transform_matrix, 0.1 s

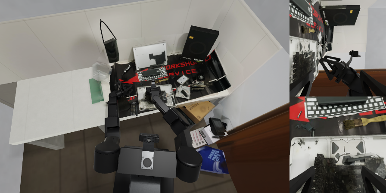R 601 -15 108, 59 8 -81, 15 -99 1, 74. L 576 167 160, 54 -84 2, -3 0 100, 74. Camera -40 12 1292, 43 3 -90, 8 -100 1
right matrix: 0.796 0.148 0.586 0.601 0.123 -0.989 0.083 -0.015 0.592 0.006 -0.806 0.108; gripper: 0.074
left matrix: 0.839 -0.027 0.543 0.576 0.543 0.001 -0.840 0.167 0.022 1.000 0.015 0.160; gripper: 0.074

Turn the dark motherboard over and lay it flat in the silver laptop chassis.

right matrix: 0.783 0.153 0.603 0.589 0.128 -0.988 0.085 -0.033 0.609 0.011 -0.793 0.134; gripper: 0.075
left matrix: 0.839 -0.026 0.544 0.576 0.544 0.002 -0.839 0.167 0.020 1.000 0.016 0.160; gripper: 0.075
